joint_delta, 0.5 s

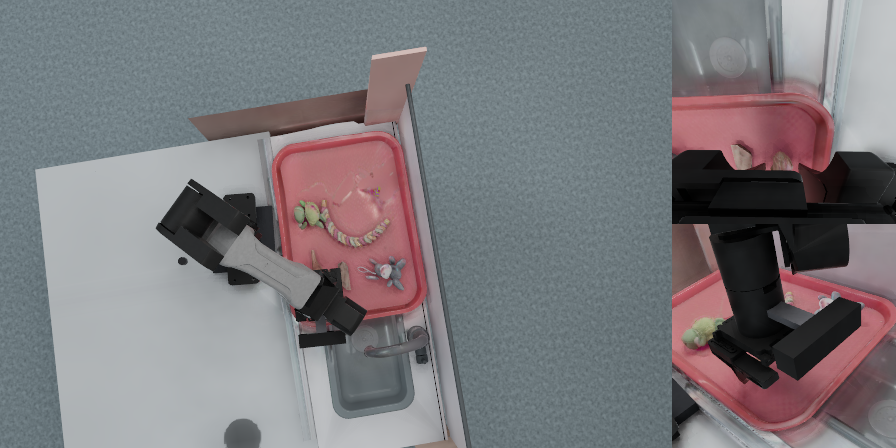R joints -39 84 39 -45 2 50, 158 -92 26, -2 -3 -100, -100 -3 2, 50. Camera 203 -109 1168, 0 11 -99, 100 -8 0

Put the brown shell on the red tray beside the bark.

R424456701262499424499
